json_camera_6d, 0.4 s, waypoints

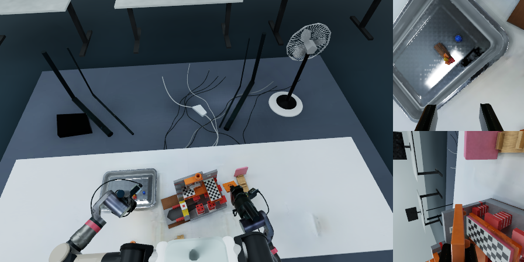R 196 316 1257, -27 -39 88, 15 89 44, 10. L -371 385 1272, -1 25 97, 76 63 -15, 46. Camera 1426, -2 -57 -82
{"right": {"position": [0.196, 0.316, 1.257], "rotation": [0.951, -0.250, 0.184, 0.149, 0.888, 0.435], "gripper": 0.010}, "left": {"position": [-0.371, 0.385, 1.272], "rotation": [0.649, -0.733, 0.202, 0.760, 0.631, -0.154], "gripper": 0.046}}

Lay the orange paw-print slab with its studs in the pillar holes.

{"right": {"position": [0.073, 0.393, 1.289], "rotation": [0.940, -0.284, 0.191, 0.037, 0.639, 0.769], "gripper": 0.000}, "left": {"position": [-0.371, 0.385, 1.272], "rotation": [0.650, -0.733, 0.202, 0.760, 0.632, -0.154], "gripper": 0.046}}
